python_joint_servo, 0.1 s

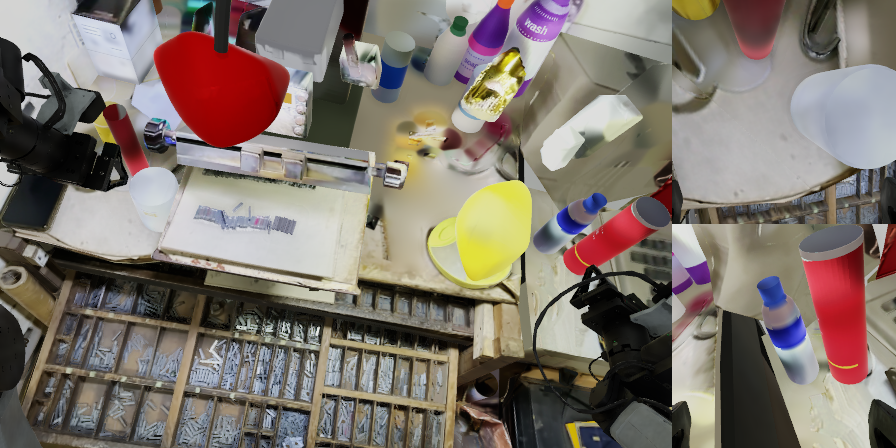R joints -23 120 64 39 -19 12, 536 -398 113, 96 -5 -29, -14 -94 -30, 87. L joints 31 124 116 -66 16 24, 439 435 146, 36 -10 -93, 5 -99 12, 97. Camera 143 50 732, 50 2 -87, 26 -96 13
right.servo_j([-0.398, 2.094, 1.110, 0.674, -0.339, 0.215])
right.gripper.move(0.087)
left.servo_j([0.537, 2.156, 2.025, -1.159, 0.272, 0.423])
left.gripper.move(0.097)

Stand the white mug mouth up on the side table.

right.servo_j([-0.389, 1.924, 1.037, 0.525, -0.397, 0.317])
right.gripper.move(0.089)
left.servo_j([0.566, 2.139, 2.006, -1.165, 0.371, 0.566])
left.gripper.move(0.098)
